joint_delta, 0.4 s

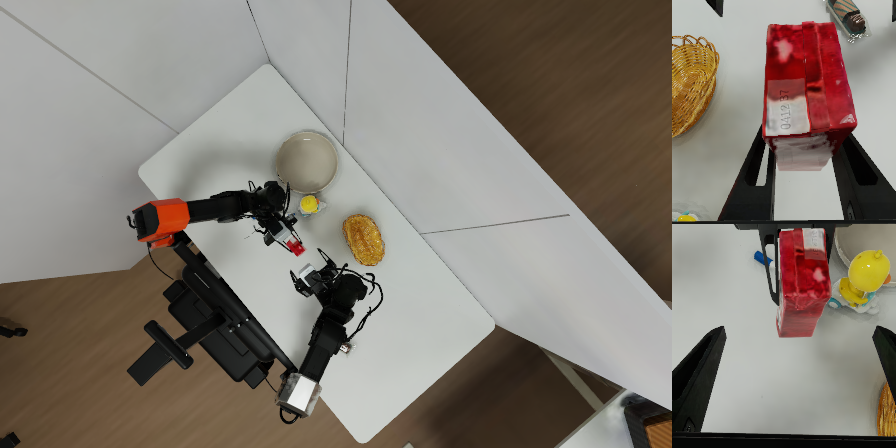R joints 25 115 -109 49 50 -47, 325 -54 217, 3 85 -53, 100 -4 -1, 88. L joints -30 116 -88 16 -54 36, 329 8 176, 0 -90 -43, -100 -1 1, 30. Camera 417 -72 1130, 4 5 -100, 76 -65 0

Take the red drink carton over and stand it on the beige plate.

R427395631483504487501 L501500500499500500491
